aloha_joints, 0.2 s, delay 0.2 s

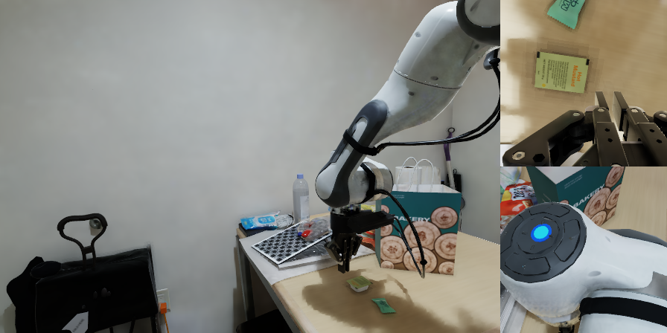R joints -5 31 -7 -116 10 147 -11, 581 -130 79, 0 2 -100, 14 99 2, 13. Camera 187 468 486, 80 -58 -14, -59 -81 -6
[-0.096, 0.541, -0.122, -2.033, 0.181, 2.564, -0.194, 0.14]

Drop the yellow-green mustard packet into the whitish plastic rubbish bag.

[-0.104, 0.531, -0.168, -2.063, 0.193, 2.591, -0.144, 0.82]
